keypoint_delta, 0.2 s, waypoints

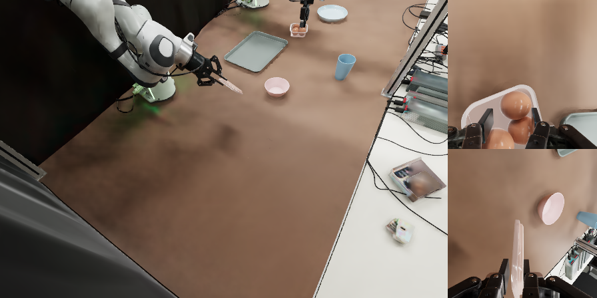R -59 657 798, 71 71 3, 61 -63 48, 20. L 414 810 1435, -13 86 -50, -43 -50 -75, 52. Camera 863, -6 82 57, 100 8 0

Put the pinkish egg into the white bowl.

R500501500511487510487513491 L499509486500501499505504506
